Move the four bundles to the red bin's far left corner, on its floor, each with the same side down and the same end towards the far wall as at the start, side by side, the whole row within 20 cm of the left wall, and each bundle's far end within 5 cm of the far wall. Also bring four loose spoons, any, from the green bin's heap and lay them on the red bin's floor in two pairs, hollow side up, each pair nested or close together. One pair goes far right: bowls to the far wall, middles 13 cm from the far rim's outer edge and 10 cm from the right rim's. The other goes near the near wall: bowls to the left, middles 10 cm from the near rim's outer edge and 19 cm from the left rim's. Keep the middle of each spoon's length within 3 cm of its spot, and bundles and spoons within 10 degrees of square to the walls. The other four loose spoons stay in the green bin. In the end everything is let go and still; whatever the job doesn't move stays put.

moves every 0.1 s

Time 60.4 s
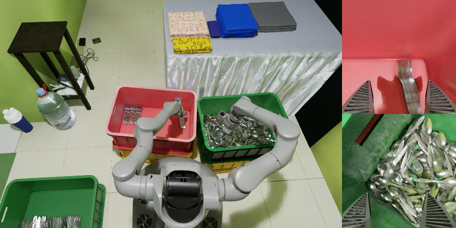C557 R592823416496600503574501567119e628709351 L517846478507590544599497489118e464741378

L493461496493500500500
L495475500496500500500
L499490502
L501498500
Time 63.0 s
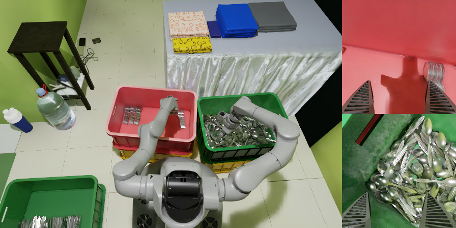C557 R592823416496600503574501567119e628709351 L500848479492592539599505510118e467738379

L540498496502506498500e510505496
L541497495502506497500e509506496
L539496495501506497500e508505496
L536495496501506498500e508502497
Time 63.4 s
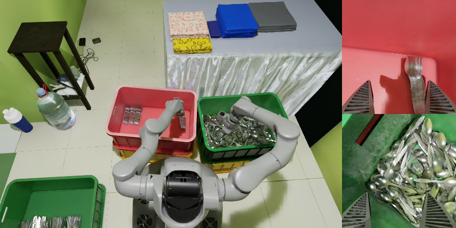C557 R592823416496600503574501567119e628709351 L512848476497591540600502504118e470740378

L526499494500504499500e506503497
L515500496e503502498
L506499500e502500499
L502499501
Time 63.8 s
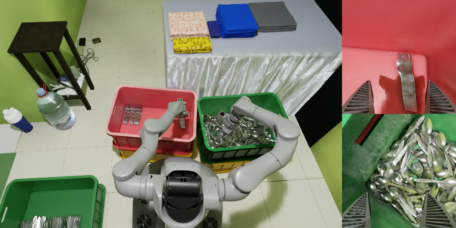C557 R592823416496600503574501567119e628709351 L519848474500591541600500500118e471741377

hold
hold
hold
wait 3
L503503501501501500484
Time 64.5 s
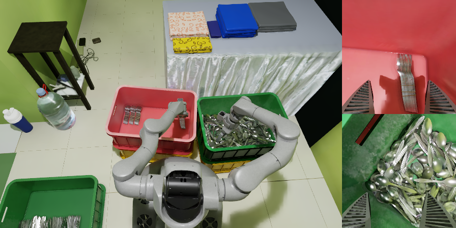C557 R592823416496600503574501567119e628709351 L519848474500591541600500500113e471741377

L506506502503502500484
L509512502504503500470
L509516502505503500477
L512520502507504500470
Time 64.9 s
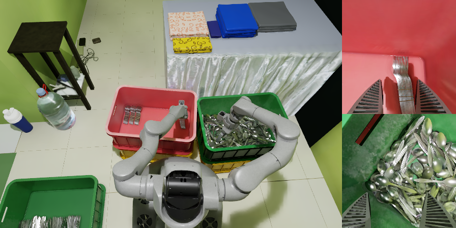C557 R592823416496600503574501567119e628709351 L522852476501588548600501496069e471744375

L514524502508504500482
L508518499504502499493
L503509496
L501502499
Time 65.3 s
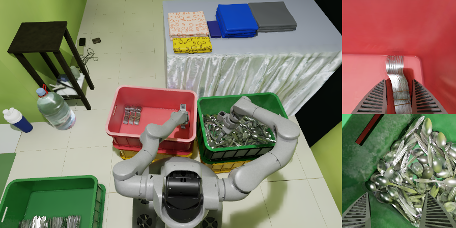C557 R592823416496600503574501567119e628709351 L525857476503585553600501493055e471748373

hold
L501502499
L501502499
hold
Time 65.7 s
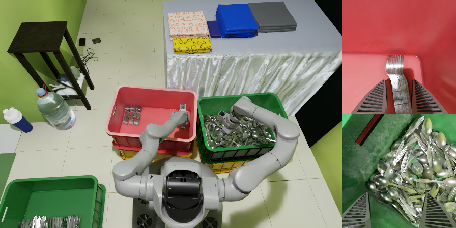C557 R592823416496600503574501567119e628709351 L525857476504585553600500493055e471748373

hold
hold
L501504500501500500500
L501507501503500500500
L501508500
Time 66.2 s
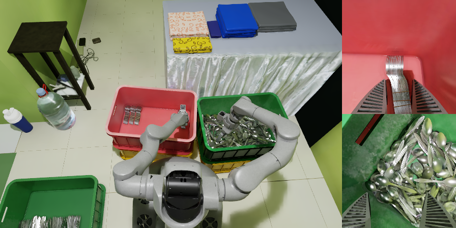C557 R592823416496600503574501567119e628709351 L525858477504584555600500493055e471749373

L501507499502500501500
L500507500503500501500
L501509499503499500500
L501509498
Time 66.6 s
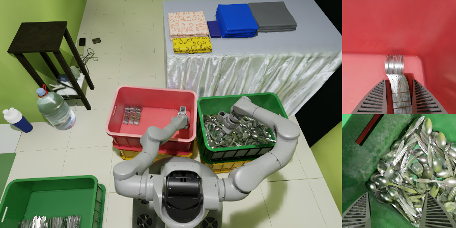C557 R592823416496600503574501567119e628709351 L525861477503581558600500494055e471751371

L501508499502500500500
L501507500
L500507500502500500500
L500504500
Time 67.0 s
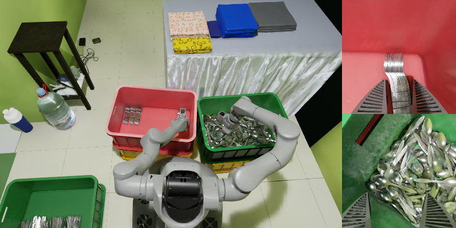C557 R592823416496600503574501567119e628709351 L525863477504580560600500493055e471753370

L500502499
hold
hold
L500500500500500501473
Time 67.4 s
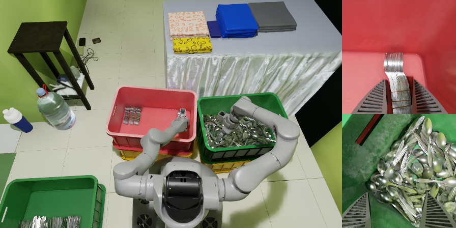C557 R592823416496600503574501567119e628709351 L525864477504579561600500493047e471753370

L500500500500500501473
L500501500500499500490
L501501499499500500494
L500501499499500501494
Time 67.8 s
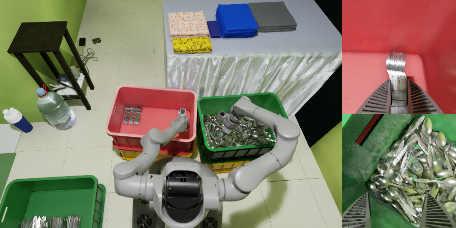C557 R592823416496600503574501567119e628709351 L525863477504579561600500493035e471752370

L500501500500500501494
L500501500500500500466
hold
hold
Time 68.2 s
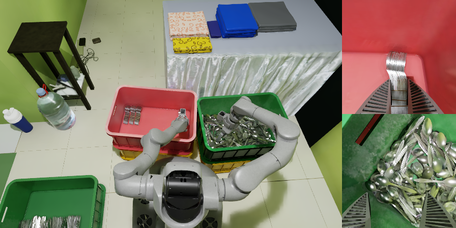C557 R592823416496600503574501567119e628709351 L525863477504579561600500493035e471752371

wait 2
L495496498496500500490
L491491497493500501490
L487487499492500501490
L486485501493501501490
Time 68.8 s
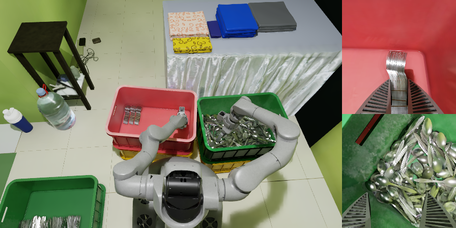C557 R592823416496600503574501567119e628709351 L523861475504585553600500493035e469748374

L490488504496500501490
L496493505
L500496504
L501498502
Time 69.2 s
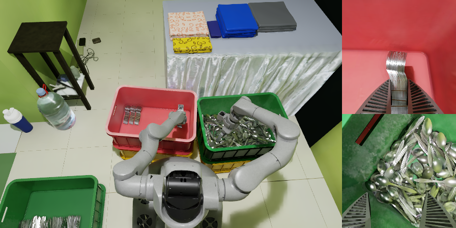C557 R592823416496600503574501567119e628709351 L521860475503586550600501493035e469746375

L500498502
L500498502
L500498503
L499498503
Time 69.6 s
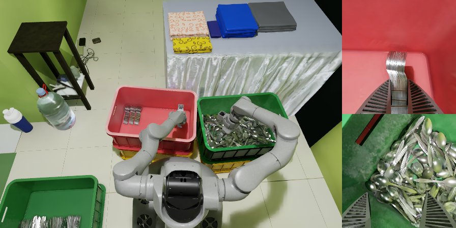C557 R592823416496600503574501567119e628709351 L521859476503586551600501493035e469745375

hold
hold
L498499502
L499499502
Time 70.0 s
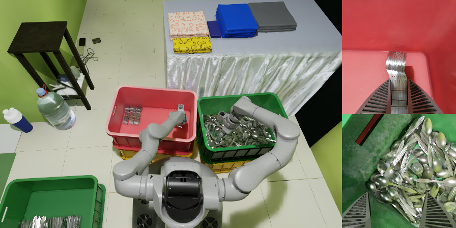C557 R592823416496600503574501567119e628709351 L521859475503586550600501493035e469745375

hold
hold
hold
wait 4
L482500501498501500490
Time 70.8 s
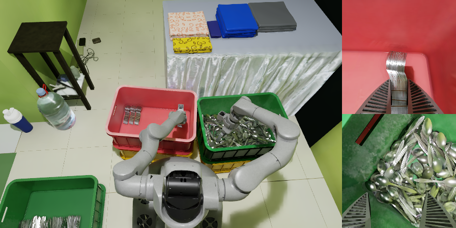C557 R592823416496600503574501567119e628709351 L520859476503586550600500493034e468745376

L465499502496501500490
L450497505495500501490
L450496505495501501490
L449497504496501501490
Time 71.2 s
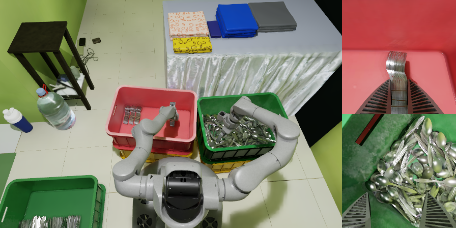C557 R592823416496600503574501567119e628709351 L504859477504590544600500491034e459740379

L446498505496500501490
L443498505497500501490
L441498504e474487503
L443499504499500501490
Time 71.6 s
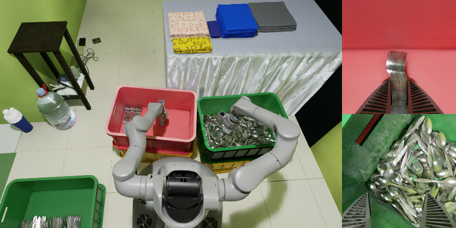C557 R592823416496600503574501567119e628709351 L483859479504591541599500490034e448736381

L447500505
L452501503
L454503501
L458504501
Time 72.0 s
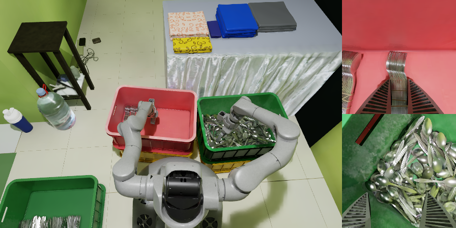C557 R592823416496600503574501567119e628709351 L466859482504591541599500490034e442735380

L458504501500500501490
L473503499e491497498
L488502499e495496500
L499500500
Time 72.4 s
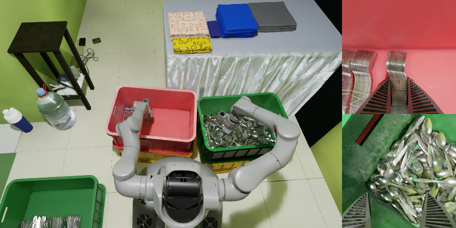C557 R592823416496600503574501567119e628709351 L458860482503591541599501489034e439735379

hold
hold
hold
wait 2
R503508518503499501470 L491502500501500499490
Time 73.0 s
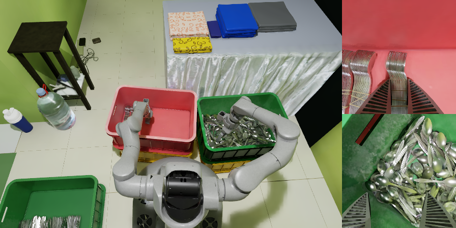C557 R592823417496600504574500567110e628709352 L458860482504591541599500489034e439735379

R507516537506497503470 L484504500502500499490
R509520542507495504461 L478505500
R509518541507494505477 L479505500502499501490
R510516541508493505464 L481504500
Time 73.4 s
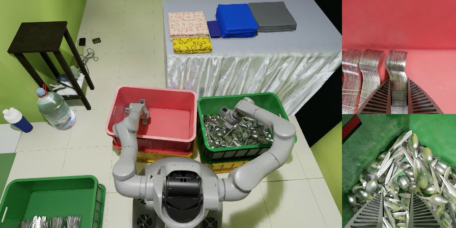C557 R597829435490598514569496573053e627713353 L451861483505590544600500490035e435735378

R512515540508492504476 L484503500
R516515544509488505488 L488502500501500500490
R520515550511484505500e494529501 L489502499
R523512547513483504500e493532500 L491502499
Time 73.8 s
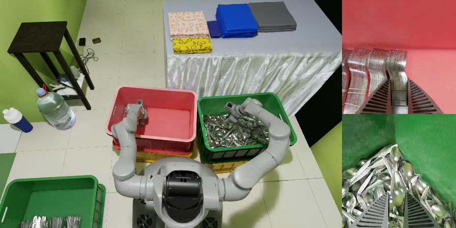C557 R605833455480594527554487583033e626720354 L447862483505589545600499491034e433735377

R523513536512483503500 L493501500
R513508519507490501500 L494503500501500501490
R502505504502497500500 L495504500
R498502499 L496505499
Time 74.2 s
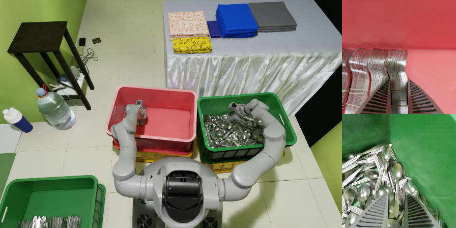C557 R610835462476591533545481587033e624726354 L446862483505589545600499491034e433736377

L497505499
L498504499
L499503499
L499502499
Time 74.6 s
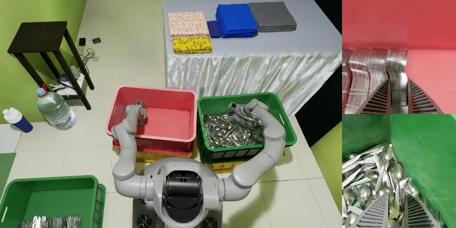C557 R609836462476591533544481587033e624726354 L446863483505589546600500491034e433737377

L499502498e498497501
L500498497499500501514e498493502
L500494497498500501505
L500484497496500501500
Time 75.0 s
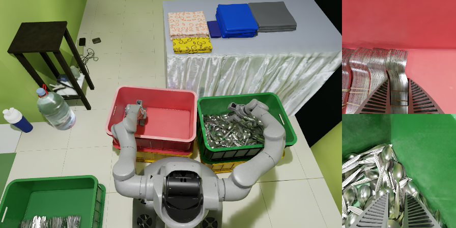C557 R609836462476591533544481587033e624726354 L446861483504590544600500491039e433734378

L500478495494500501500
L501471494493501501500
L502468494492501500500
L501478498496500500500
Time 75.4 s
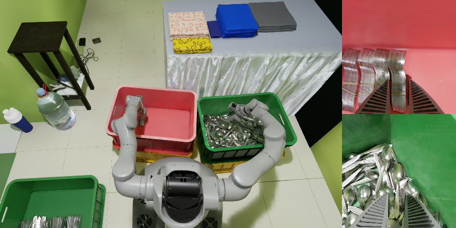C557 R609836462476591533544480587033e624726354 L446851480503593535600500491039e435728380

L501492500e501493502
hold
hold
hold
hold
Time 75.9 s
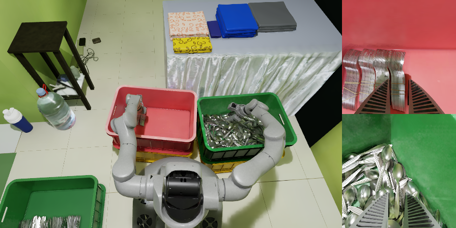C557 R609836462476591533544480587033e623727354 L446850480503594535600500491039e434726381

hold
hold
R496518506500501500495
R493536511500501501495
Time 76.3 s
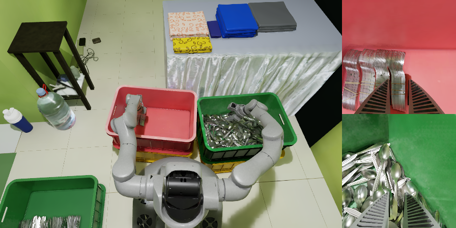C557 R609839465476591534545480587030e621730356 L446850480503594535600500491039e434726381

R489540508499501501494
R489535504498501500494
R490523503499500500494
R492517502
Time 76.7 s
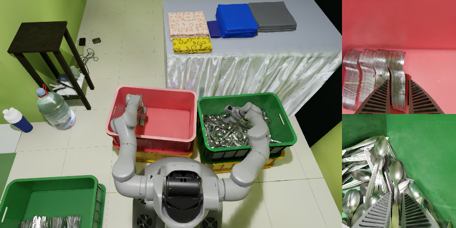C557 R607850467477591533546480587021e611740360 L446850480503594535600500491039e434726381

R495509501e484514503
R495504500
R499503497499500500495
R500501498499500500495
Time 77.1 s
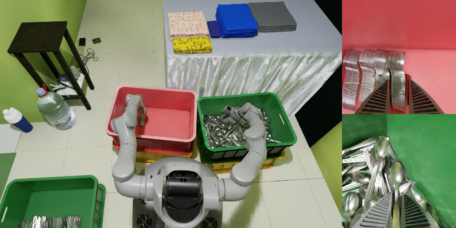C557 R606852468476591533546480587017e608743361 L446850480503594535600500491039e434726381

R500501499499500500494
R500501499500500500494
R499500499500500500495
R502499500500501500495
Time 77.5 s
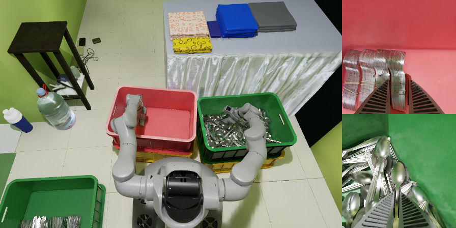C557 R605852467475591533546481587009e608743361 L446850480503594535600500491039e434726381

R503499501500501500495
R502500501500500500495
R498500500500500500495
R496501499500500501495
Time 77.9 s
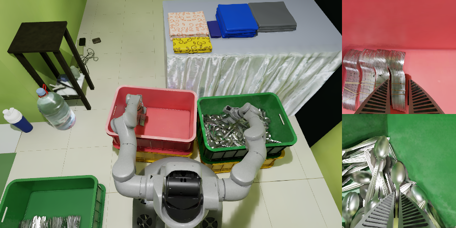C557 R605852467476591533546481587007e608742361 L446850480503594535600500491039e434726381

R502487498500500500507
R503475498
R505467500
R507466500
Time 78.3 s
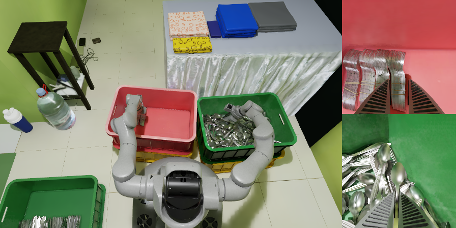C557 R605844466475591532546481587007e616735359 L446850480503594535600500491039e434726381

R506479501
R504491502
R502499500
R502500500
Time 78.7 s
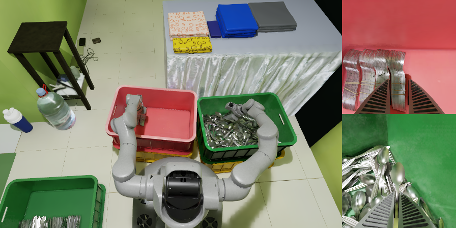C557 R606840466475591533546481587007e618732358 L446850480503594535600500491039e434726381

R502500501
R502500500
hold
hold
hold
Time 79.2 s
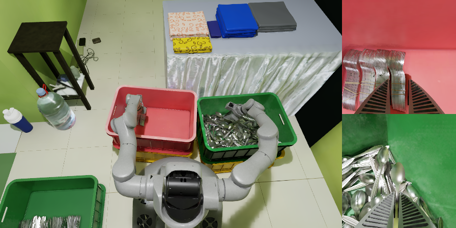C557 R606840466476591533546481587007e619731358 L446850480503594535600500491039e434725381

hold
R484477495496506506500 L500480500498499500500
R468455489492512512500 L499461500496498500500
R459440491493513513500 L498450501496497501500
R459440492494513512500 L499449501497496500500
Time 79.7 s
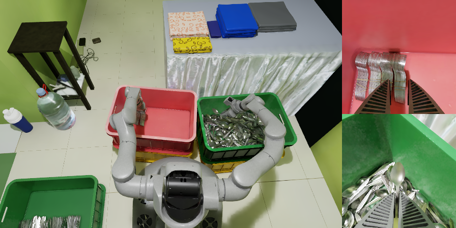C557 R596827462468590529558494581007e622724357 L445838480501595532600501494039e435719382

R456442497495512511500 L500449499498496499500
R454445500495511510500e500488503 L497449498498496500500
R449449504497510509500e494493508 L493450504500496500500
R448461502496510508500 L491452509502496500500
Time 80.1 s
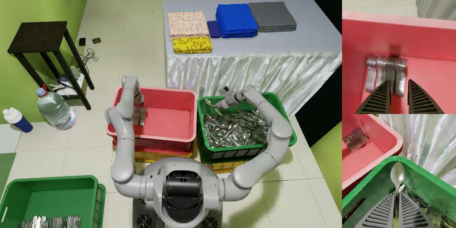C557 R575802464460586531572509568007e622717359 L443816481499595530600501500039e432705382

R444467503496508506500 L487453512504495500500
R438466508498507505500 L486454514505495500500
R432474507498506503500 L485455515505495500500
R430483505498505502500 L486455515505495500500e500479497
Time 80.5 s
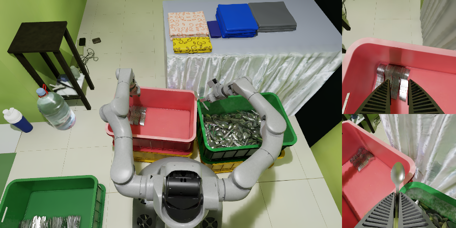C557 R551789469458584534579516559007e613715367 L438798487497593537600500507039e430697381

R429500503497506502500e459515524 L486454515505496500500e501479497
R429513501496507501500e454521522 L485453514505496500500
R436539495494509499500 L490453513505497500500
R442548498496510499500 L491452511505497500500
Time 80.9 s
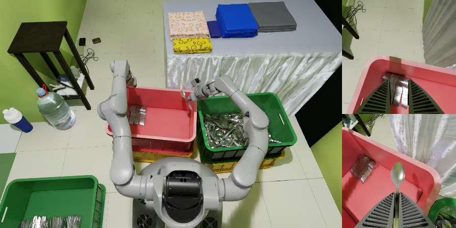C557 R529793472462586535585517549007e599721375 L433782492495590542599500512039e429690379

R456558500497512498500 L496471506503498500500
R467565499497513497500 L499490502
R481570498498513496500
R489573497498514496500 L502500499
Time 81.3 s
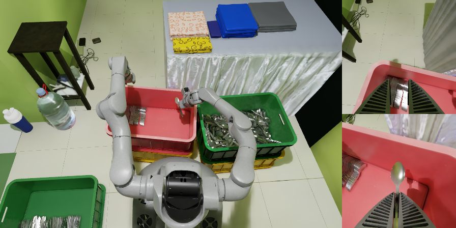C557 R518821474476589540595512529007e583736375 L432775495494589545599500514039e429687379

R498573497499516497500e470545484 L502501498
R502572498500517498500e470545480 L502501498
R508568496501517499500 L502501499
R511558498502517500500
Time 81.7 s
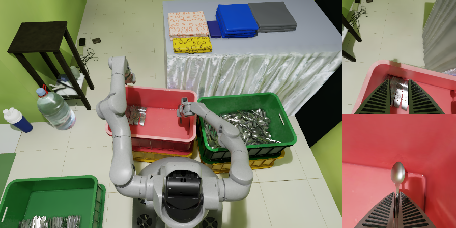C557 R522847475490588546599508506007e573750369 L432775494494589545599500514039e429687379

R510546499502512500500
R506538498501508500500
R500528498501504501500
R497523498
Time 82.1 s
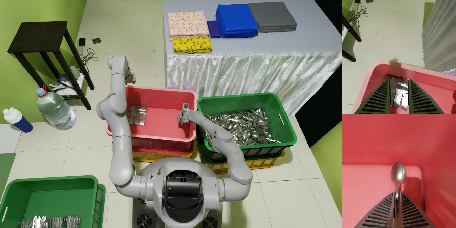C557 R525860475495587548600508497007e566756365 L432775494494589545599500514039e429687379

R497513498e484504495
R496505498
R496505494498500501516
R498503497499500500516
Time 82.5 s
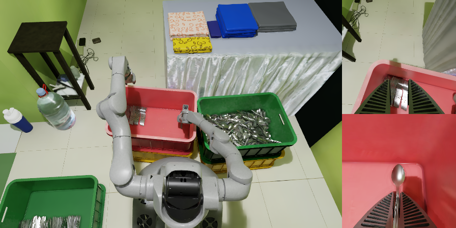C557 R525863475495588548600507496017e563757364 L432775494494589545599500514039e429687379

R497500499500500501510
R497499500
hold
hold
